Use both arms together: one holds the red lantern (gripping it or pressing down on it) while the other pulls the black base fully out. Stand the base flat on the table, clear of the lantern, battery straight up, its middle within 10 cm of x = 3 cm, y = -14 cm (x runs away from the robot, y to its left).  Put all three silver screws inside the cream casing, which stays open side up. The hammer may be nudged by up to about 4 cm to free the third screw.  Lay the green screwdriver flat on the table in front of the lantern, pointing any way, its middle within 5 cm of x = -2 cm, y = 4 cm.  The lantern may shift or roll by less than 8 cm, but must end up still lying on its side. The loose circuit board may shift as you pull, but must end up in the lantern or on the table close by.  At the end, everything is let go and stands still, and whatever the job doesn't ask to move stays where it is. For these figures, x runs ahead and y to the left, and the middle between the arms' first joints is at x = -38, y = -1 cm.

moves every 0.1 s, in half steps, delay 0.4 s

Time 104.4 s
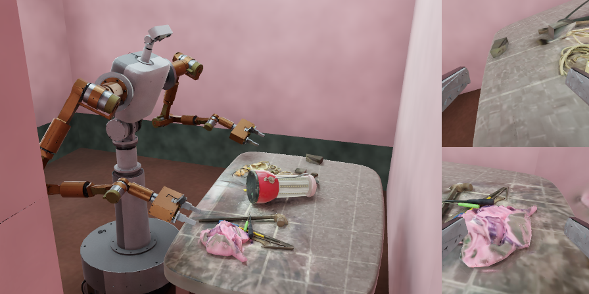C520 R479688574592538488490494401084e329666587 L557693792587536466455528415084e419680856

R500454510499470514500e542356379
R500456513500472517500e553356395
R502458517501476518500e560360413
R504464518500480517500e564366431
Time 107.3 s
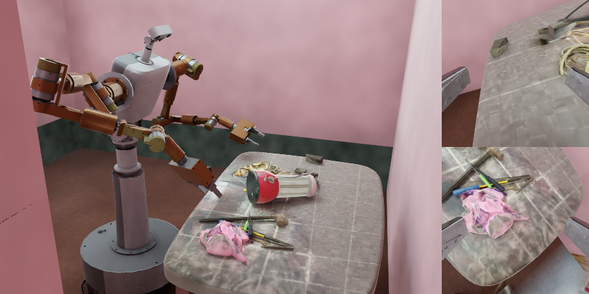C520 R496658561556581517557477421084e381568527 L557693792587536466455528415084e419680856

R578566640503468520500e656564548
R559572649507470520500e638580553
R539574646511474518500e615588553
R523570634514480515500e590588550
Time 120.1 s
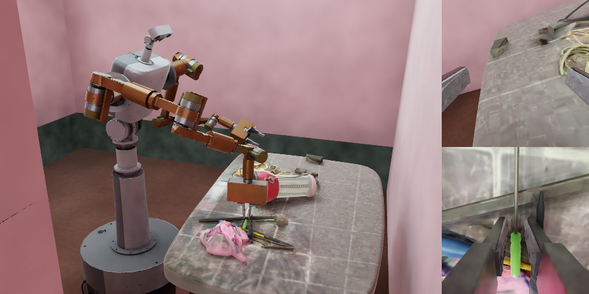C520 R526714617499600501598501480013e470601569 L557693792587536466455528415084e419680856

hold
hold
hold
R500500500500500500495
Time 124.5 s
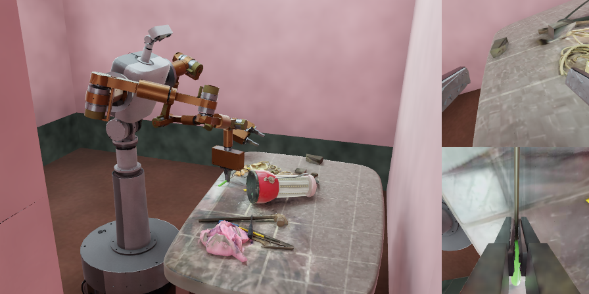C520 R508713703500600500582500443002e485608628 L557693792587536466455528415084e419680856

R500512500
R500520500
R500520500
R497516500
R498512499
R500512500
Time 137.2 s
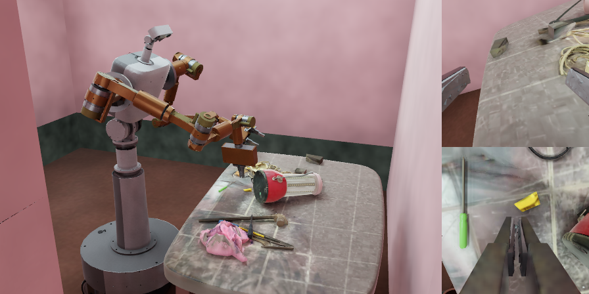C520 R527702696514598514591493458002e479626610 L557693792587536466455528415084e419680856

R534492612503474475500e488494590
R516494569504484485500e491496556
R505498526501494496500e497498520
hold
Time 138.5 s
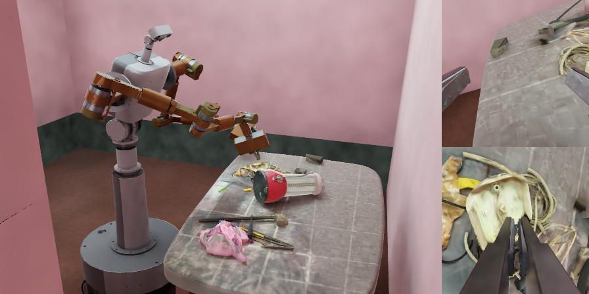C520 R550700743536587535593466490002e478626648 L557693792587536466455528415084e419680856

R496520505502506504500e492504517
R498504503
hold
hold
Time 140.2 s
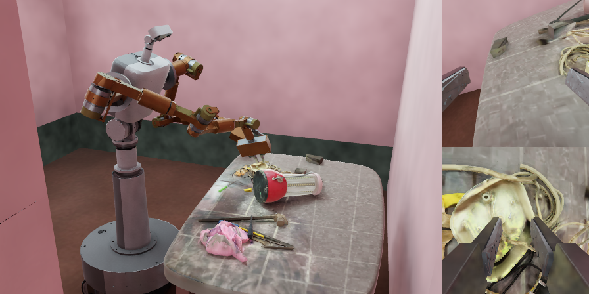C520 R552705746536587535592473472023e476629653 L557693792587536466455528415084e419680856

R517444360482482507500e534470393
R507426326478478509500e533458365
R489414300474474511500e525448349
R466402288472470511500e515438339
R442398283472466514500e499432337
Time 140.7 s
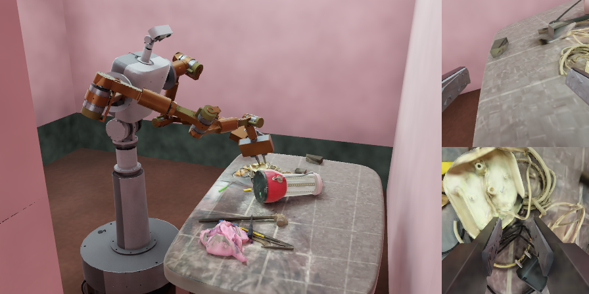C520 R553702736531589532594475478023e478627646 L557693792587536466455528415084e419680856

R426400288472466517500e484430346
R416408305474468515500e474434364
R416420335478472513500e469444385
R430440373482480511500e470456416
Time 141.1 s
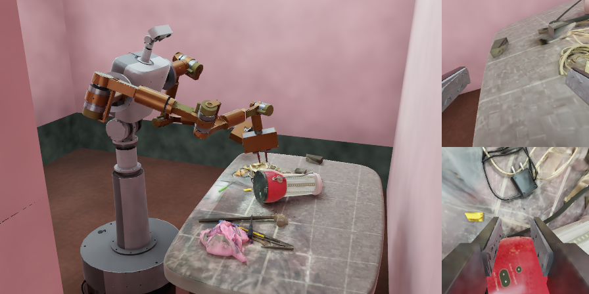C520 R547682691516597518598483506023e483615612 L557693792587536466455528415084e419680856

R458464426490488507500e481472451
R485486474498496503500e493490482
R496498495
R500500500
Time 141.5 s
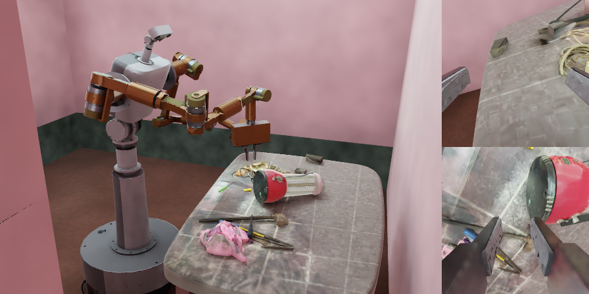C520 R530664653502600502595497530023e478603586 L557693792587536466455528415084e419680856

hold
hold
R511520498e500510503
R540574490504500501500e500536510
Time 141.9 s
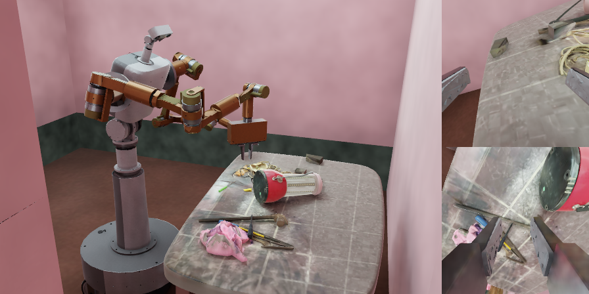C520 R526661646500600500594500534023e476601581 L557693792587536466455528415084e419680856

R565640476506502502500e498568516
R571688455e493588522
R555704436497502500500e489592524
R531684431493500500500e486580519
R511622451e489552514
R500548483e495520506
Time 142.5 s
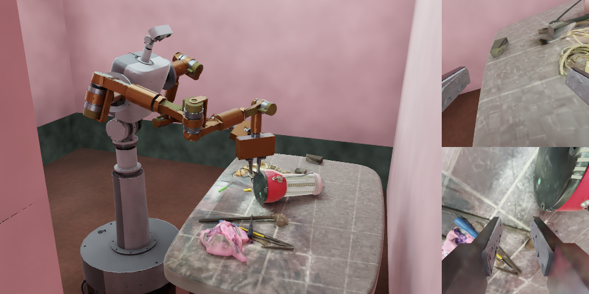C520 R535676644500600502594499534023e476607582 L557693792587536466455528415084e419680856

R500508497
hold
hold
hold
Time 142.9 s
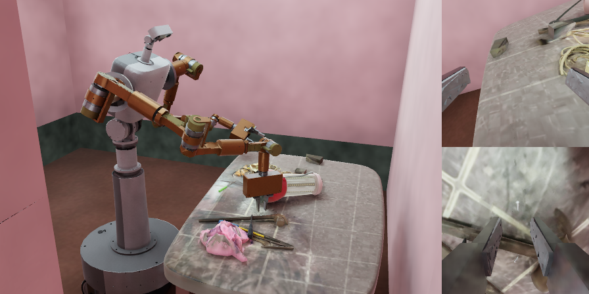C520 R542713631499600499594501533023e474624586 L557693792587536466455528415084e419680856

hold
R499514504
R497524508
R496524509
R495522506
R496516505
R498512503
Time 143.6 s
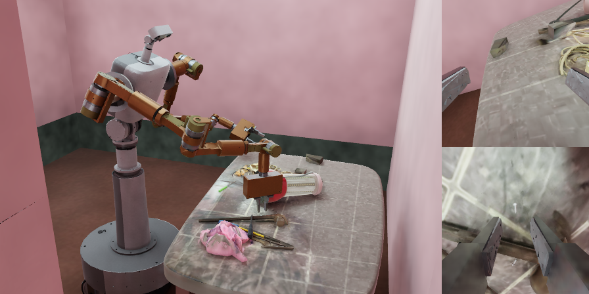C520 R543714632500600500594500533023e474624587 L557693792587536466455528415084e419680856

R498512503
R498512503
R498510503
R498510503
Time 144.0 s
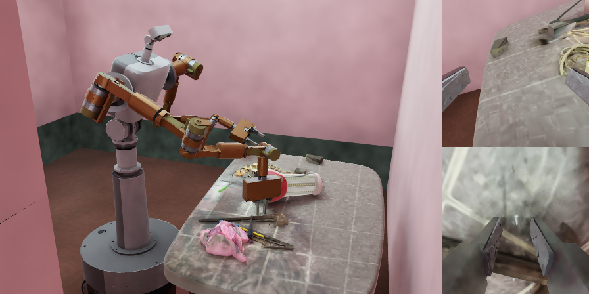C520 R542718633500600500594500534023e473626588 L557693792587536466455528415084e419680856

R499506502
hold
hold
hold
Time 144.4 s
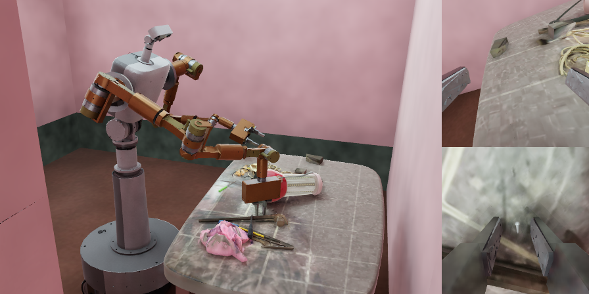C520 R542720634500600500594500534023e473627589 L557693792587536466455528415084e419680856

hold
R500502500500500500495
R500502500500500500495
R500502500500500500493
R498502499500498500493
R498500499500500500493
R500500500500500500494
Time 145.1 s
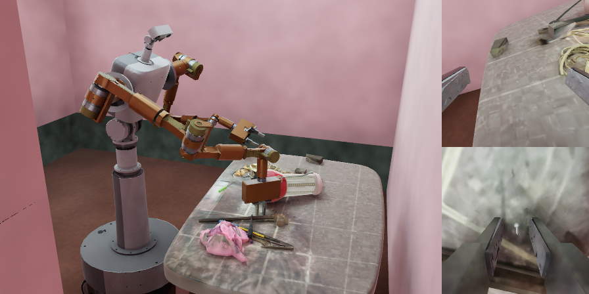C520 R542720634500600500594500534020e473628589 L557693792587536466455528415084e419680856

R500500500500500500495
R500502500500500500495
R500500500500500500495
hold
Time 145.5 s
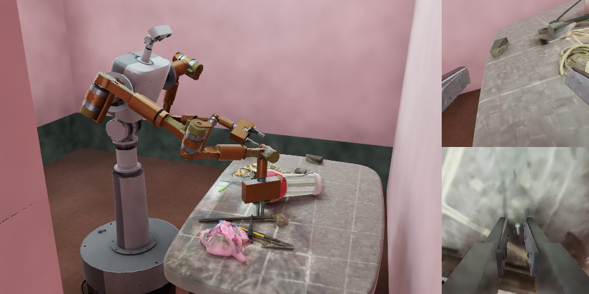C520 R541720634500600500594500534010e473628589 L557693792587536466455528415084e419680856

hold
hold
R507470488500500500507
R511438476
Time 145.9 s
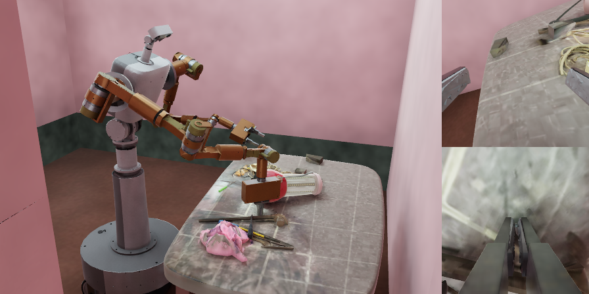C520 R541720634499600500594501534002e473627589 L557693792587536466455528415084e419680856

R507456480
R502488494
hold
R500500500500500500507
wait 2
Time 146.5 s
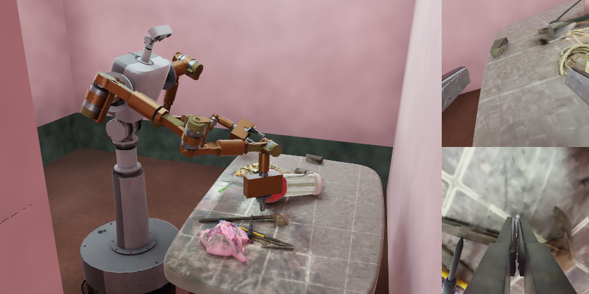C520 R543713630500600500594500534000e473624586 L557693792587536466455528415084e419680856

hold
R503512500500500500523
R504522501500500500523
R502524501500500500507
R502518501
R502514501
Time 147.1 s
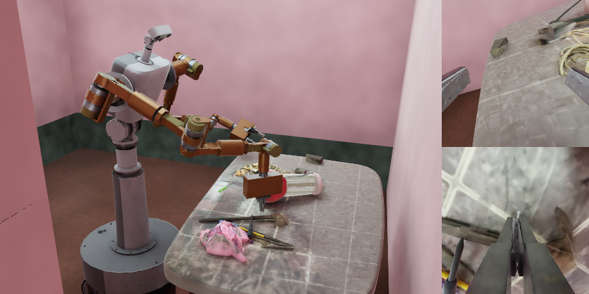C520 R543713630500600500594500534008e473624586 L557693792587536466455528415084e419680856

R502512501
R500512500
R500512500
R502512501
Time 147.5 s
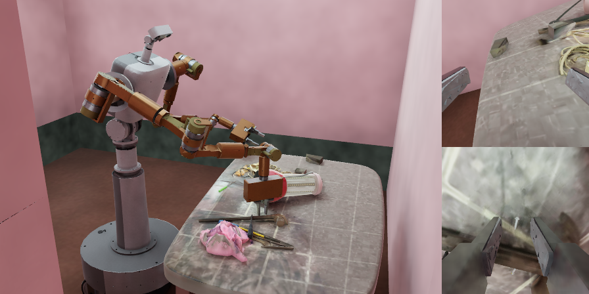C520 R543717631500600500594500534023e473626588 L557693792587536466455528415084e419680856

R502508501
hold
hold
hold
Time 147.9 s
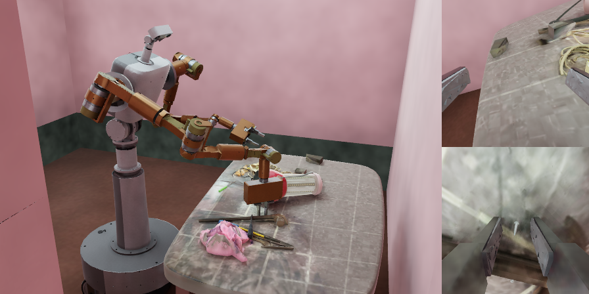C520 R543720631500600500594500534023e473627589 L557693792587536466455528415084e419680856

hold
R500500500500500500495
R500500500500500500495
R500500500500500500493
R500500500500500500493
R500500500500500500494
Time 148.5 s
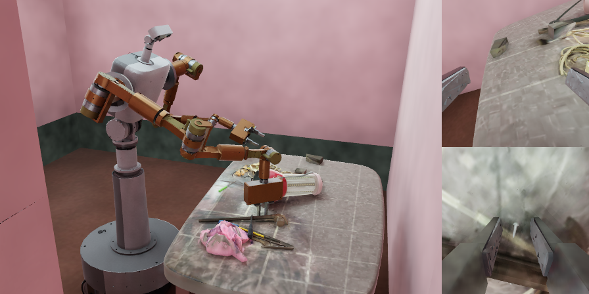C520 R544720631500600500594500534021e473627589 L557693792587536466455528415084e419680856

R500500500500500500495
R500500500500500500495
R500500500500500500495
R500500500500500500495
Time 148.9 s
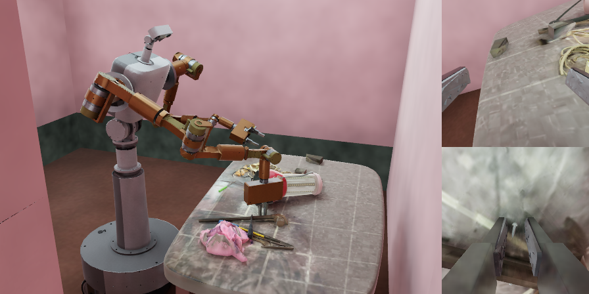C520 R544720631500600500594500534012e473627589 L557693792587536466455528415084e419680856

hold
hold
hold
R502500501500500500507
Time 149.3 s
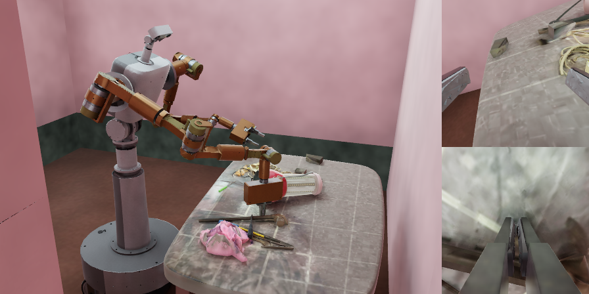C520 R543720631499600500594501534002e473627589 L557693792587536466455528415084e419680856

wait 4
R501490498
R500482500
R500468500
R501458498
R503472500
R500492500
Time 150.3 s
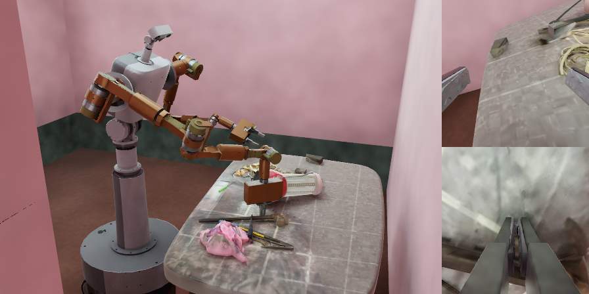C520 R543720631499600500594501534002e474627589 L557693792587536466455528415084e419680856

hold
hold
hold
R498486509e501494498
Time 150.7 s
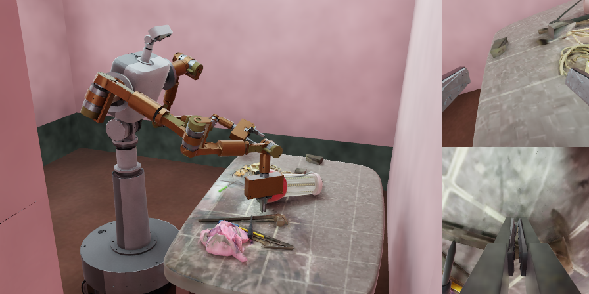C520 R544713631500600500594500534002e474624588 L557693792587536466455528415084e419680856

R490448530503500500500e503480492
R476406552504502501500e505464484
R460372560504502501500e507448478
R443358560e505440474
R431362546e503440472
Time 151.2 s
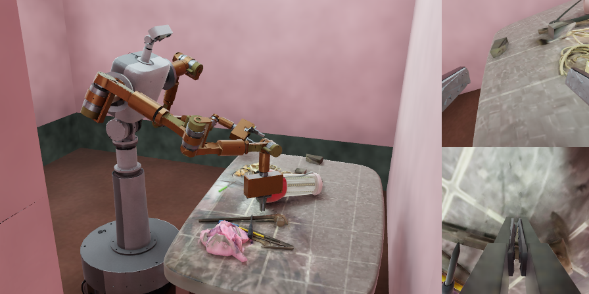C520 R543711633499600500594500534002e474623587 L557693792587536466455528415084e419680856

R427380531496496499500e501444476
R436408515494496498500e499454482
R458444506e498472486
R484478498e498490493
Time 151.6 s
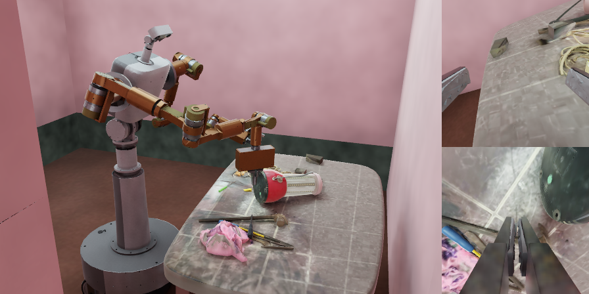C520 R533685645499600503595500532002e475613583 L557693792587536466455528415084e419680856

R498496499
hold
hold
hold
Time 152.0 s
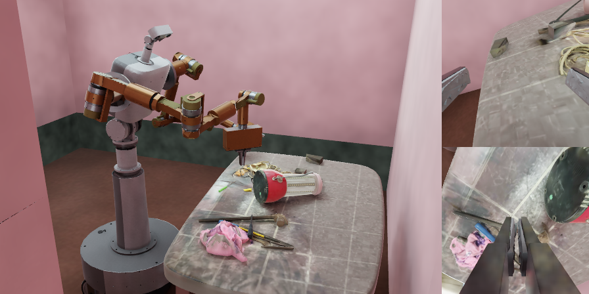C520 R522668649500600500594500534002e475605579 L557693792587536466455528415084e419680856

R509506514501502498500e504504511
R534522558508506493500e516516539
R565544613516510489500e528532576
R584562662522512484500e534544612
R589572698524516481500e530554637
R582574718526516479500e522556658
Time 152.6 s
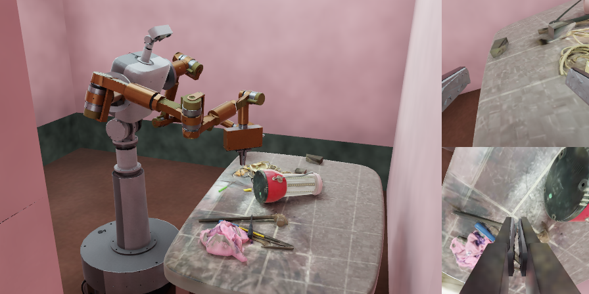C520 R524669651501600501595498533002e476606583 L557693792587536466455528415084e419680856

R563574727526514479500e507554665
R543570721524512481500e494548662
R522560706523510482500e481540653
R504546675521508486500e475530631
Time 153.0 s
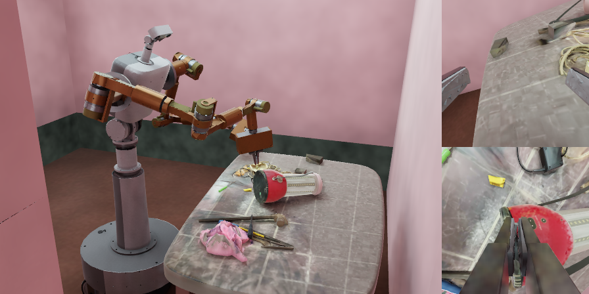C520 R542682686515597516596481520002e482615606 L557693792587536466455528415084e419680856

R492532631514504491500e476518599
R492518578506502495500e483508560
R495508531e492504524
R498502506
